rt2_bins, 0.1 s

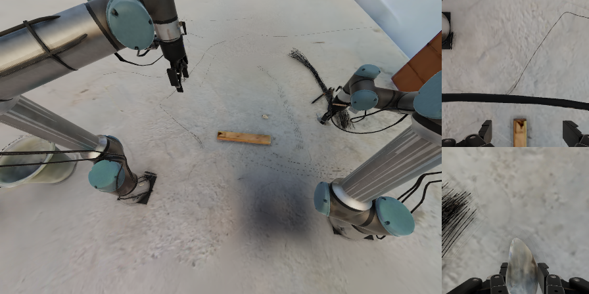R 528 -491 57, 0 -1 -100, -68 73 -1, 40. L 373 258 362, 0 0 -100, 100 2 0, 87. Camera -118 20 747, 49 10 -87, 14 -99 -3

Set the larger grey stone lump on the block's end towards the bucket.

0 128 128 128 128 128 128 253 128 128 128 128 128 128 0
